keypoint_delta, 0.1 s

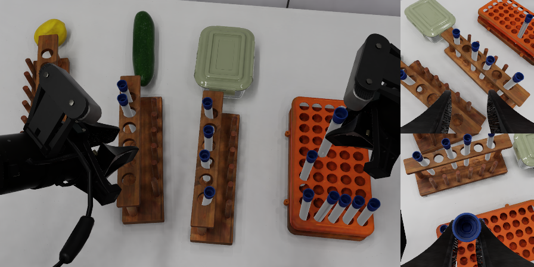R 171 502 284, -51 83 21, 36 -2 93, 11. L -101 516 272, 57 67 48, 66 -3 -75, 29. Camera 739, 0 87 49, 100 0 0

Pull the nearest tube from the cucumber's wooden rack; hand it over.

R520516516503499508496501487 L493519514495492527478491523
